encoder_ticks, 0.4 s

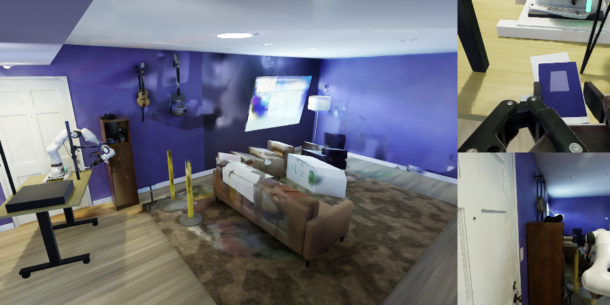R joints -89 44 -3 -97 -8 78 -6, 388 -55 -136, -88 -15 -44, -16 99 -2, 50. Camera 1018 -3515 1035, 35 89 -31, 93 -36 0
1041,2545,2014,946,1957,2935,1975,50

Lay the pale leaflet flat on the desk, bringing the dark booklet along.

1041,2482,2009,783,1861,3074,1916,40
